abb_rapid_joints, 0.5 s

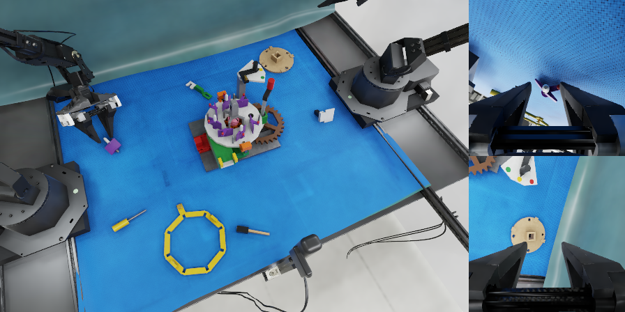R joints -34 -47 36 -1 63 -59, 137 -271 298, 34 48 -81, 81 29 51, 39. L joints 59 19 36 -18 71 -59, 151 306 23, -63 2 -78, 49 -76 -42, 31. Camera -331 135 646, 42 -20 -89, -39 -92 2
T_ROB_R: MoveAbsJ [-34.1,-47.0,36.2,-0.6,62.8,-58.9], vmax, fine, tool0;
T_ROB_R: g_MoveTo 38.6;
T_ROB_L: MoveAbsJ [59.3,18.9,36.0,-18.2,70.9,-59.0], vmax, fine, tool0;
T_ROB_L: g_MoveTo 30.7;

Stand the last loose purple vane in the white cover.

T_ROB_R: g_MoveTo 39.9;
T_ROB_L: MoveAbsJ [59.0,18.9,36.0,-18.3,70.8,-58.9], vmax, fine, tool0;
T_ROB_L: g_MoveTo 0.0;
